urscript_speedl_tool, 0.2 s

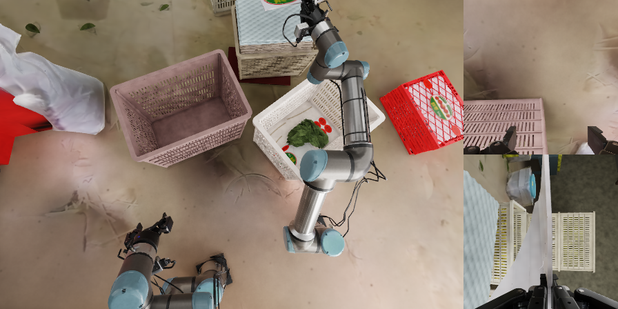R 292 641 769, -29 11 95, -3 -99 10, 6. L -269 766 -81, -18 89 43, -93 -1 -37, 88. Camera 1186, 2 98 21, 100 -2 0

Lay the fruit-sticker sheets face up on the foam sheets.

speedl(in_tool([0.033, -0.031, -0.001, 0.03, -0.04, 0.00]), a=5) # right
rq_move(255) # right
speedl(in_tool([0.000, 0.000, 0.000, 0.00, 0.00, 0.00]), a=5) # left
rq_move(0) # left
